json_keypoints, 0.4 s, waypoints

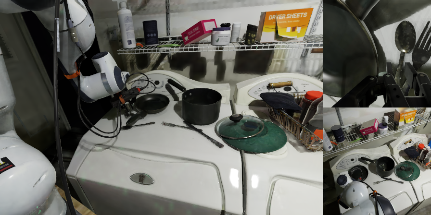R 548 174 23, 36 6 -93, -77 58 -27, 22. Camera -17 -374 460, 74 45 -50, 48 -87 -6
{"arm": {"points": [503.9, 167.0, 134.9, 563.5, 161.8, 28.8, 531.5, 185.8, 17.8]}}

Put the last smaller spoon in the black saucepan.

{"arm": {"points": [502.2, 169.4, 129.6, 562.0, 165.5, 23.6, 530.5, 189.4, 12.9]}}
